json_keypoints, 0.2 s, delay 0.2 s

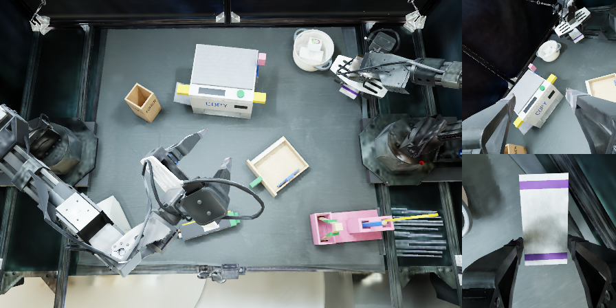R 178 -353 61, 27 -20 -94, -57 -82 2, 48. L -88 22 375, 77 -55 -33, -64 -59 -49, 58. Camera -236 -4 906, 25 0 -97, -1 -100 0
{"right": {"points": [145.4, -328.8, 173.9, 196.8, -325.4, 60.4, 158.5, -381.1, 61.5]}, "left": {"points": [-180.3, 88.1, 415.3, -113.0, -0.7, 356.1, -63.5, 45.5, 394.2]}}

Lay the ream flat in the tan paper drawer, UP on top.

{"right": {"points": [146.9, -326.7, 176.5, 187.0, -340.4, 63.6, 173.4, -360.3, 63.8]}, "left": {"points": [-180.3, 88.0, 415.0, -113.4, -1.0, 355.6, -63.2, 45.6, 394.1]}}
